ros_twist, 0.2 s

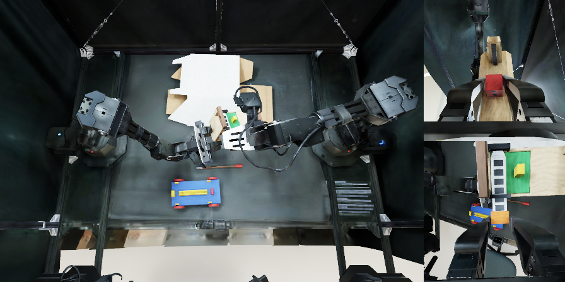R -88 -32 296, 23 36 -90, 22 -92 -31, 26. L -25 -26 179, 22 -93 29, 97 23 -1, 22. Camera -315 26 1022, 30 0 -95, 0 -100 0

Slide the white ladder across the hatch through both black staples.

right_twist: {linear: {x: 0.023, y: 0.006, z: -0.004}, angular: {x: 0.00, y: 0.00, z: 0.01}}
right_gripper: {position: 0.000}
left_twist: {linear: {x: 0.000, y: 0.000, z: 0.000}, angular: {x: 0.00, y: 0.00, z: 0.00}}
left_gripper: {position: 0.000}
